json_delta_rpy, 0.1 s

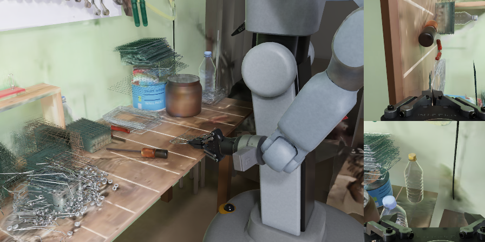R 292 -336 267, 76 21 -61, 26 -97 -1, 103. L 193 191 25, 97 -15 -21, 21 -4 98, 4. Camera -258 987 484, 47 -79 -39, -86 -52 0

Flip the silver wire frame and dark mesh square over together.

{"left": {"position": {"x": 0.0, "y": 0.3, "z": 0.0}, "rotation": {"roll": 0.0, "pitch": 0.7, "yaw": 0.0}, "grip": 0.15}}
